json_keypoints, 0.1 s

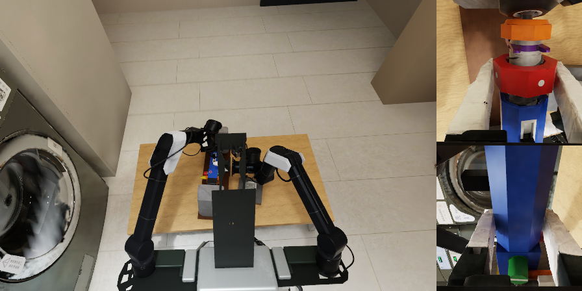R 367 63 440, 12 99 -2, 1 -2 -100, 42. L 458 62 444, 36 -23 -90, -11 -97 21, 54. Camera -189 39 1439, 56 1 -83, -3 -100 -3
{"right": {"points": [352.4, -56.6, 441.8, 366.3, 63.1, 471.0, 366.7, 62.1, 408.9]}, "left": {"points": [415.1, 90.5, 552.4, 453.8, 26.6, 451.5, 461.9, 98.3, 436.2]}}

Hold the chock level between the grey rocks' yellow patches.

{"right": {"points": [352.4, -56.5, 441.8, 366.4, 62.8, 450.0, 366.5, 62.5, 430.0]}, "left": {"points": [417.3, 122.5, 544.5, 455.4, 52.6, 453.1, 458.7, 81.9, 438.1]}}
